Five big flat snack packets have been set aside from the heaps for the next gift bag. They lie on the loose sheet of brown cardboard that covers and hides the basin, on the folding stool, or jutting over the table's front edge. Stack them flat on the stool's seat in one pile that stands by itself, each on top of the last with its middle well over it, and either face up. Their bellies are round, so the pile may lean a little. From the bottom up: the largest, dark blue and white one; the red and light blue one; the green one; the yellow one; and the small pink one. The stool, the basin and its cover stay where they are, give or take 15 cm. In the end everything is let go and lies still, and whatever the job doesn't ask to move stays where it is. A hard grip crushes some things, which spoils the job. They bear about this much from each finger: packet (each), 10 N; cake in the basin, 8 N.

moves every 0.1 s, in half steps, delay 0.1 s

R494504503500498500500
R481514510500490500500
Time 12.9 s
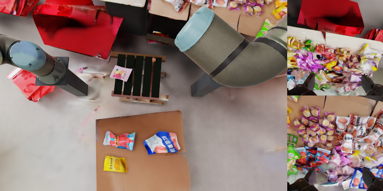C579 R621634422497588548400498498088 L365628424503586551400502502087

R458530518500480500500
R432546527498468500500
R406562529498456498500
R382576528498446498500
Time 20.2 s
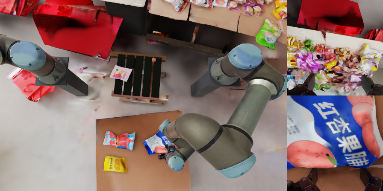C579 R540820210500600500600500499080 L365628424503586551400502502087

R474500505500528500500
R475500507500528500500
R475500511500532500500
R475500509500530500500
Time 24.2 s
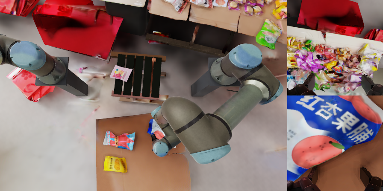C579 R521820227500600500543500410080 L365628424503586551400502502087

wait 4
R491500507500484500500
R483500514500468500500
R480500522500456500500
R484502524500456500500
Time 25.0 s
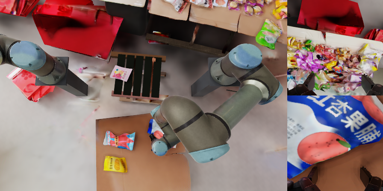C579 R519820229500600500557500418080 L365628424503586551400502502087

R486502525500456500500
R486504523500454500500
R486506525500454498500
R486508525500456500500
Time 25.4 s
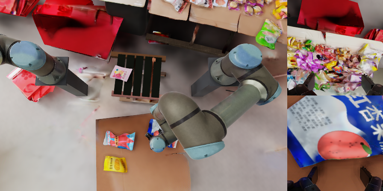C579 R516820233500600500578500438080 L365628424503586551400502502087

R496506520500472500500
R503506514500488500500
R506504520500510498500
R505504528500522500500
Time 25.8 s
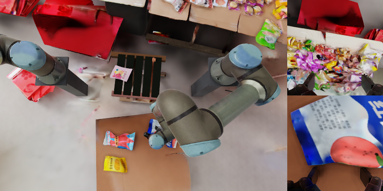C579 R515820236500600500585500447080 L365628424503586551400502502087

R506502536500530500500
R504502524502520500500
R504504524502520498500
R507502525500524500500
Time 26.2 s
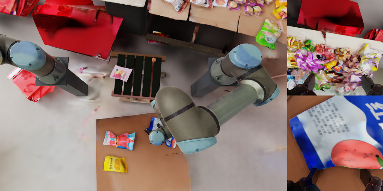C579 R516820241500600501576500435080 L365628424503586551400502502087

R505502532500530500500
R509502529500528500500
R509504525500526500500
R511502525500524500500
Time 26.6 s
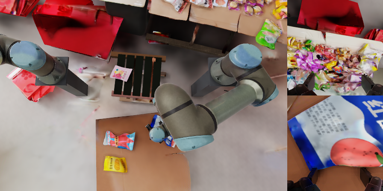C579 R517820246500600500563500422080 L365628424503586551400502502087

R508504521500520500500
R510502519500518498500
R508502517500518500500
R510502517500516500500
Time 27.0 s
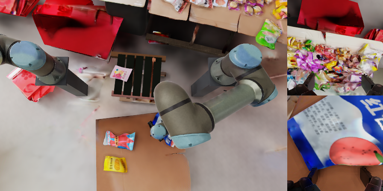C579 R519820250500600500552500415080 L365628424503586551400502502087

R508502515500514500500
R509504513500512498500
R507504511500512498500
R507504509500510500500
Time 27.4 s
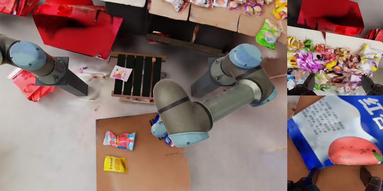C579 R520820252500600500545500411080 L365628424503586551400502502087

R507504509500510500500
R507504509500508500500
R507502509500508500500
R507502509500506500500
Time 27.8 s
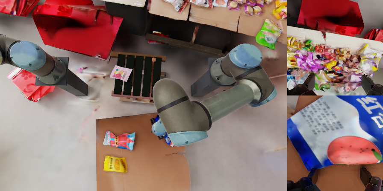C579 R521820253500600500540500408080 L365628424503586551400502502087

R507504507502506500500
R505504508502506500500
R507504505500506500500
R505502506500506498500
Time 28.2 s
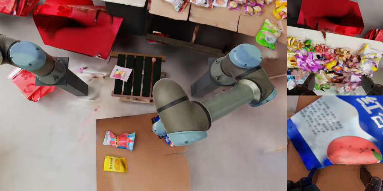C579 R521820254500600500537501407080 L365628424503586551400502502087

R505504506500506498500
R505502508500506498500
R503500506500506502500
R505502506
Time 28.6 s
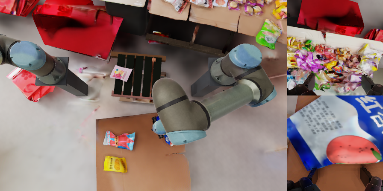C579 R522820255500600500533500406080 L365628424503586551400502502087

R505502506500506500500
R507504505
R507502505500506498500
R502502504
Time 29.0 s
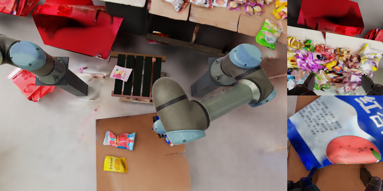C579 R523820255500600500531500405080 L365628424503586551400502502087

R502502504
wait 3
R492500499
R481496494
R488496483
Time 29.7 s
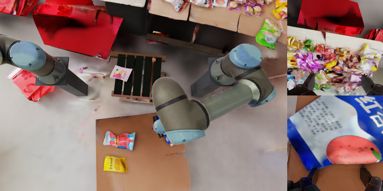C579 R522820256501600500530500405080 L365628424503586551400502502087

R500496476
R513500471500498502500
R513498471
R515498468500496500500
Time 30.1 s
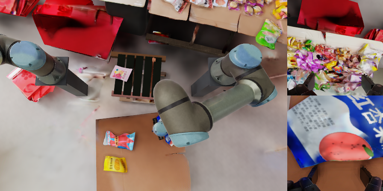C579 R523820251500600500531500405080 L365628424503586551400502502087

R512500475
R510498475
R509498473498498502500
R513498469
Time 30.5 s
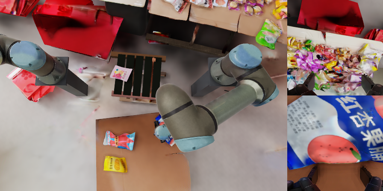C579 R526820247501600501532500405080 L365628424503586551400502502087

R513498467
R515500470500498500500
R512500477
R509500487
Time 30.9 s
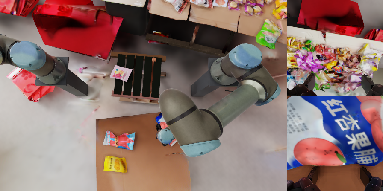C579 R529820242500600500534500406080 L365628424503586551400502502087

R508498497
R515498507
R523498512
R525500512
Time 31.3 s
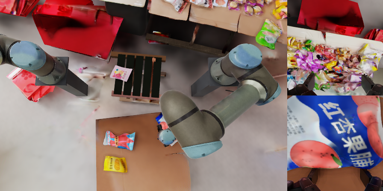C579 R531820242500600500534500406080 L365628424503586551400502502087

R527502513
R528502515
R523502514
R523500514
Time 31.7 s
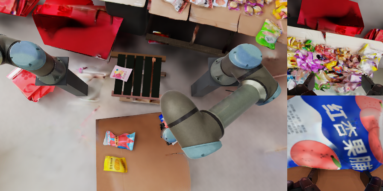C579 R535820245500600500534500406080 L365628424503586551400502502087

R525502514
R525500514
R523502514
R525500514
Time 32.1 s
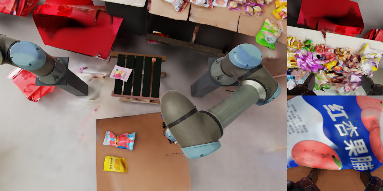C579 R539820247500600500534500406080 L365628424503586551400502502087

R523502512
R515502507
R504496502
R498488498
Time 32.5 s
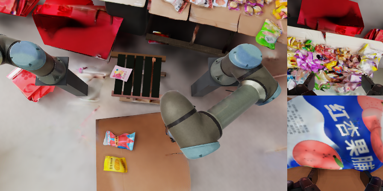C579 R542820249500600500534500406080 L365628424503586551400502502087

R496478496
R494470497
R496466498
R496474498
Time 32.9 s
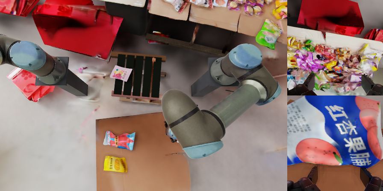C579 R542815248500600500534500406080 L365628424503586551400502502087

R498474500500486500484
R500472500500470500484
R500474500500470500485
R500474498500472500500
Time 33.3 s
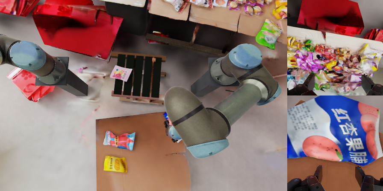C579 R542811249500600500544500410064 L365628424503586551400502502087

R500472498500470500500
R500474498500472500500
R500474500500470500500
R500472500500468500500
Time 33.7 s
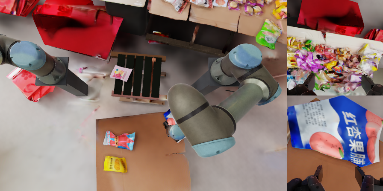C579 R542806249500600500560500420064 L365628424503586551400502502087

R500474500500470500500
R500476498500472500500
R500472500500468500500
R500474500500472500500
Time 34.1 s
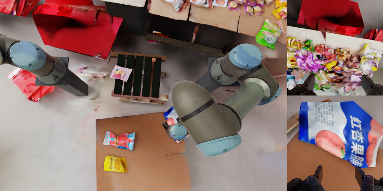C579 R542801249500600500575500434064 L365628424503586551400502502087

R500474500500472500500
R500472498500470500500
R500474498500470500500
R500486498500484500500
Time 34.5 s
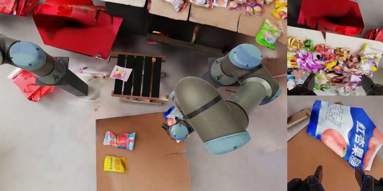C579 R542796249500600501586500450064 L365628424503586551400502502087

hold
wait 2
R502500500
R508504499504490500500
R516510498508480499500
